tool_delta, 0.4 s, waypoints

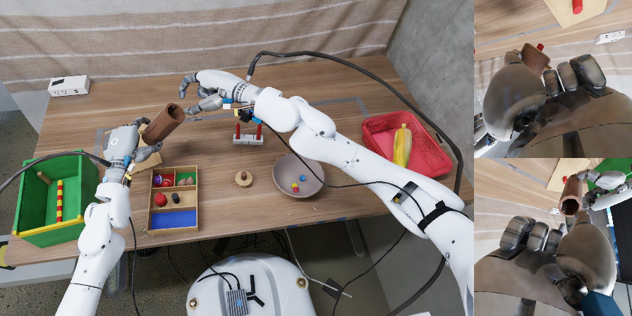R -133 549 522, -67 74 -1, 26 22 -94, 33, tips -50 -140 234, -47 -182 234, -20 -142 134, 1 -143 131, 21 -149 124. L -250 683 519, 21 76 61, -51 -44 74, 57, tips -71 133 220, -73 204 220, -32 149 122, -11 150 120, 9 156 113. Camera 850, 0 84 54, 100 0 0

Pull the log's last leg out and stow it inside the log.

R501498487500500500503t500500500i500500500r500500500 L500500500500500500457t500500500i500500500l500500500
